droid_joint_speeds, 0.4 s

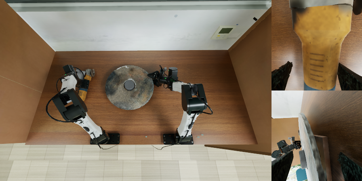R joints 4 121 61 19 -56 54, 447 -78 65, 36 86 -37, -15 -34 -93, 81. L joints 27 117 84 -40 -1 34, 397 464 48, 26 15 -95, -8 -98 -17, 83. Camera 10 31 897, 37 1 -93, 0 -100 -1

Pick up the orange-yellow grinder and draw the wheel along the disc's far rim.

[0.00, 0.01, 0.00, 0.00, -0.01, 0.01, 0.14, 0.01, 0.05, -0.03, 0.08, 0.02, 0.02, 0.13]
